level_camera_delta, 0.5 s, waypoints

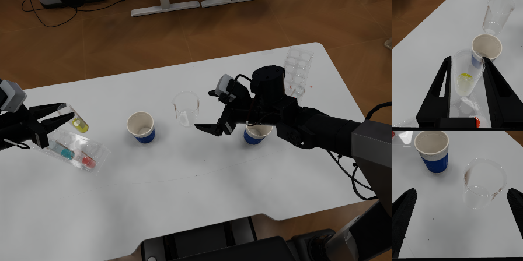R 27 520 304, -83 46 32, 36 0 93, 94. L -295 463 265, 63 43 65, 72 0 -70, 29. Camera 702, 0 90 43, 100 0 0

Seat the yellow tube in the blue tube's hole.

R506523507498539497501 L369512494501458500471
